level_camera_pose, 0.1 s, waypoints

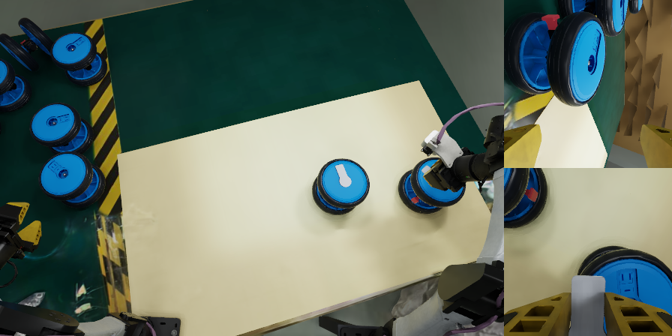R 447 757 277, -21 94 27, 73 -3 68, 22. L -540 780 172, 20 43 88, 8 -90 42, 68. Camera 956, 0 93 36, 100 0 0
R612689319479594527573497568022 L365695293520543588508410542068

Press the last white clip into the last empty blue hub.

R627690322482593532579495561017 L365695293520543588507410542069
